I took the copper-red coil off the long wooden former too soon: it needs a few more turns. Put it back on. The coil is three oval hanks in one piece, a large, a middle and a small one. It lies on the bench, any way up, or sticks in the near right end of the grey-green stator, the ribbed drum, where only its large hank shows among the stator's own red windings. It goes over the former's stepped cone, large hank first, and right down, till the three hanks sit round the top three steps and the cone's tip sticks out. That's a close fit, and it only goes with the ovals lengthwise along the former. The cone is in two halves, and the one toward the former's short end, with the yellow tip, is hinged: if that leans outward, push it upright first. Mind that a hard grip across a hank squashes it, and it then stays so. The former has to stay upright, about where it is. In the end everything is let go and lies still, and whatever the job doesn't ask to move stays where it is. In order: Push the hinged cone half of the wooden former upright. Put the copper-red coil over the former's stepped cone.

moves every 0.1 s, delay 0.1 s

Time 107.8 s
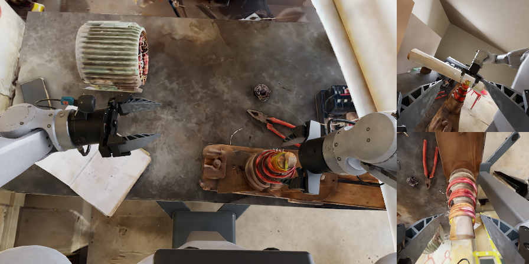C575 R544670280458591502488496401072e625590227 L482643297599495510506450413082e386597240

R516459502501500499510
R518449501501500499510
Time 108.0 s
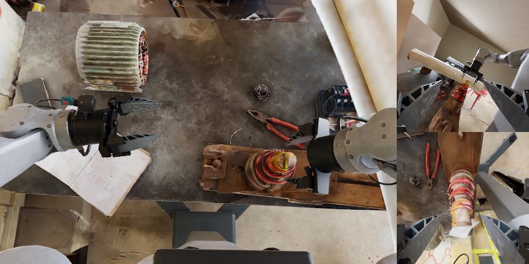C575 R546663280458591501488495401074e625586224 L482643297599495510506450413082e386597240

R517451504503501499505
R515458504
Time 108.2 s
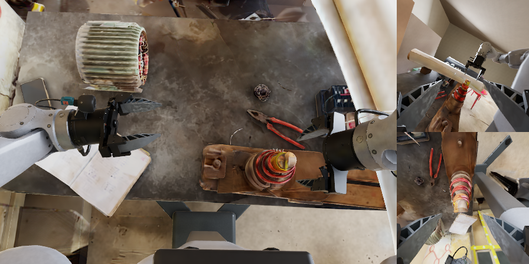C575 R549653279458591500488495401081e625582219 L482643297599495510506450413082e386597240

R510471503
R507482503
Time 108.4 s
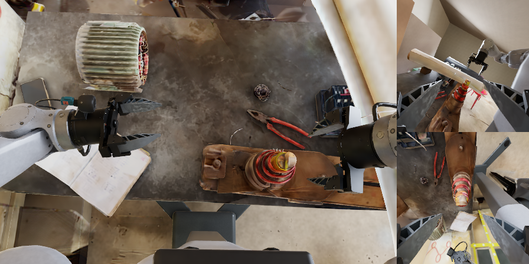C575 R551645280458591501488496401081e624580216 L482643297599495510506450413082e386597240

R504491502
R502497502
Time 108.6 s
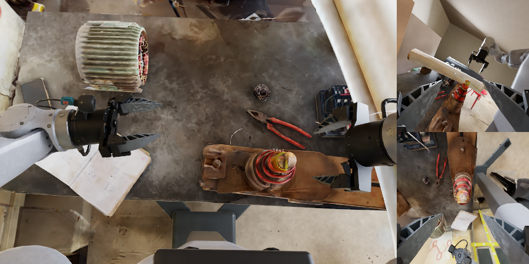C575 R552642280458591502488497401081e624579215 L482643297599495510506450413082e386597240

hold
hold
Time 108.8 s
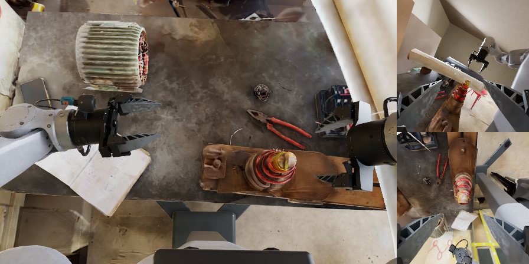C575 R553642280458591502488497401081e624579214 L482643297599495510506450413082e386597240

hold
hold
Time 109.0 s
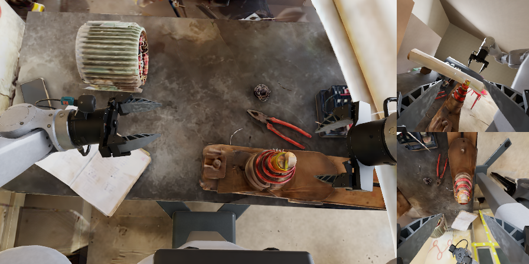C575 R553642280458591502488497401081e624579214 L482643297599495510506450413082e386597240

hold
hold
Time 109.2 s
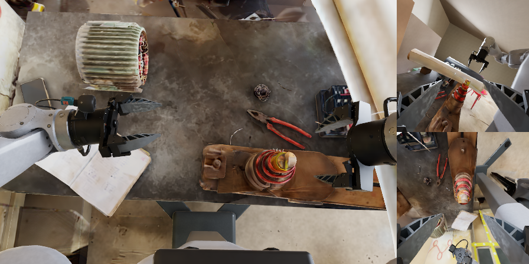C575 R553642280458591502488497401081e624579214 L482643297599495510506450413082e386597240

hold
hold
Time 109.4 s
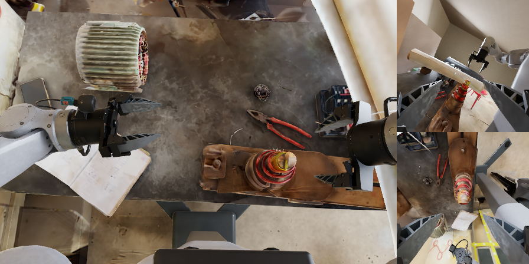C575 R553642280458591502488497401081e624579214 L482643297599495510506450413082e386597240

hold
hold
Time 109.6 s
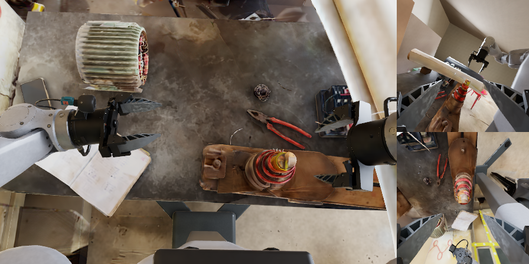C575 R553642280458591502488497401081e624579214 L482643297599495510506450413082e386597240

hold
hold
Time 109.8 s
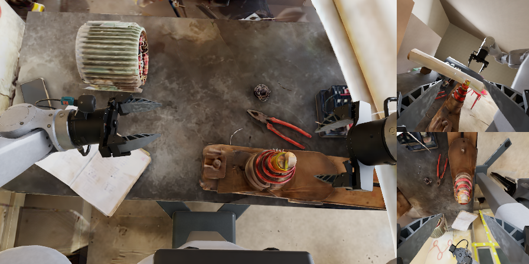C575 R553642280458591503488497401081e624579214 L482643297599495510506450413082e386597240

done
